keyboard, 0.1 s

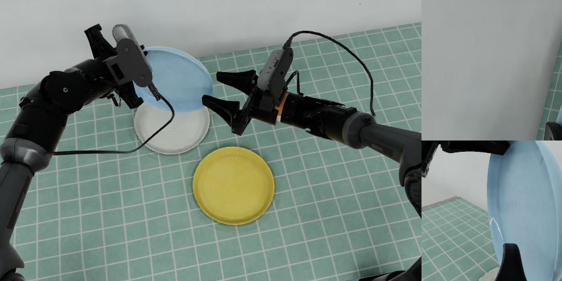R 13 607 385, -90 10 42, 43 9 90, 56. L -130 545 423, 39 46 80, 43 67 -60, 5. Camera 821, 0 91 42, 100 0 0

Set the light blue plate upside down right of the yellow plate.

R> a3 f1 w2 x3 L> x5
